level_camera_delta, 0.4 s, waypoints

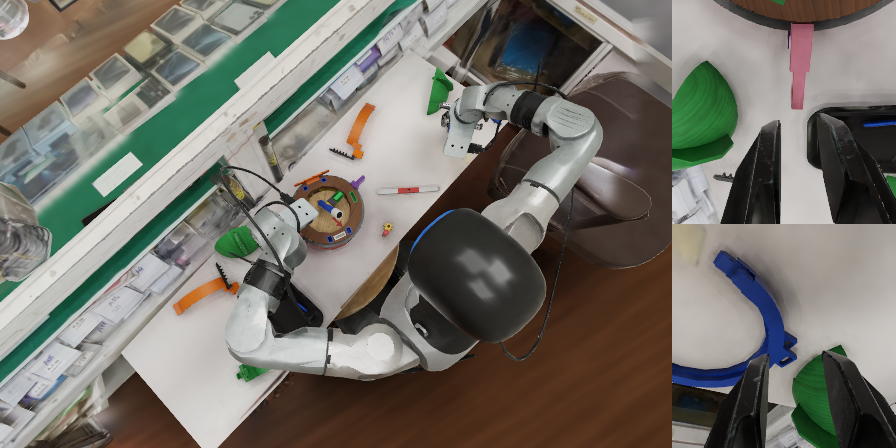R 265 858 449, 0 97 24, -98 -5 20, 28. L -112 816 154, 1 100 1, 71 0 -70, 17. Camera 919, 0 97 24, 100 0 0

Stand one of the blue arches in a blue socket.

R512508505500499495501 L500500500500500500499
